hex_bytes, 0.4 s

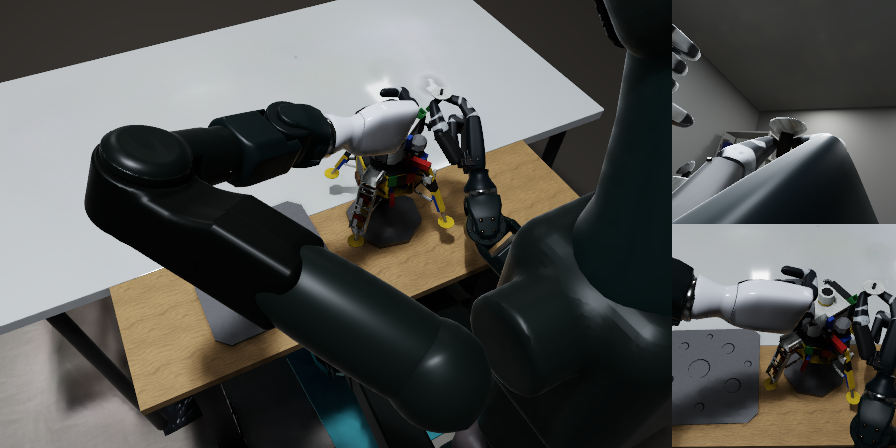R 172 588 749, -59 -68 43, 69 -15 71, 11, tips -32 66 212, -23 95 206, -28 67 143, -46 80 131, -69 89 130. L 89 583 686, 30 50 81, 95 -5 -32, 0, tips 11 85 215, 3 107 212, 16 73 153, 34 84 140, 58 94 142. Camera 901, 0 78 63, 100 0 0

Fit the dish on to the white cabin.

8037F580480280A806FFF800800800800800800800800800800800800800800800800800800800800800FFF800800800800800800800800800800800800800800800
